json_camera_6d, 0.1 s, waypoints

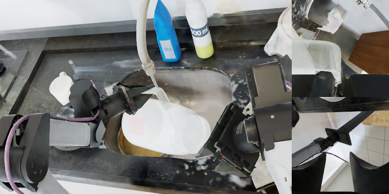R 127 120 662, -32 25 91, 79 61 11, 44. L 21 -24 897, 86 -46 23, -40 -88 -28, 8. Camera 847, -29 -57 -77
{"right": {"position": [0.127, 0.120, 0.662], "rotation": [0.525, -0.756, 0.391, 0.788, 0.605, 0.112], "gripper": 0.044}, "left": {"position": [0.021, -0.024, 0.897], "rotation": [-0.331, -0.144, 0.933, -0.396, -0.876, -0.275], "gripper": 0.008}}

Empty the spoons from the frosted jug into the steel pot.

{"right": {"position": [0.126, 0.120, 0.662], "rotation": [0.528, -0.754, 0.390, 0.786, 0.608, 0.112], "gripper": 0.045}, "left": {"position": [0.014, -0.041, 0.899], "rotation": [-0.426, -0.307, 0.851, -0.322, -0.827, -0.460], "gripper": 0.000}}
